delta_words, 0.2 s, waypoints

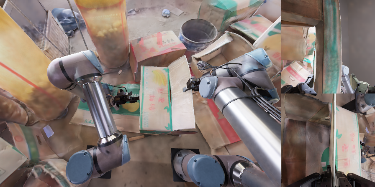R 238 565 285, -57 82 3, -82 -58 6, 5. L -42 700 310, 82 -57 -3, -57 -82 3, 80. Camera 945, -1 91 42, 100 1 0

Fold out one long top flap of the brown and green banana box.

R right 0 close 5 L right 12 up 7 tipaway 0 close 1
